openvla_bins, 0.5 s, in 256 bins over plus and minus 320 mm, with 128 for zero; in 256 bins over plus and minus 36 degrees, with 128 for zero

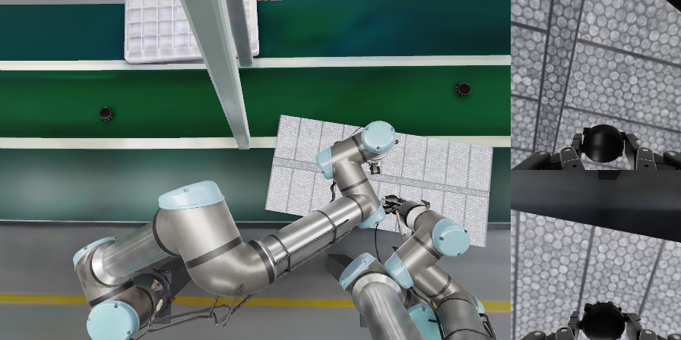R 450 104 952, 3 -17 99, -100 0 3, 53. L 388 -47 973, 32 10 94, -7 -99 13, 50. Camera 993, -3 -13 -99

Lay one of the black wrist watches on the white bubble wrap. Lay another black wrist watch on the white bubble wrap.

128 128 128 128 128 128 40 128 128 128 128 128 128 30
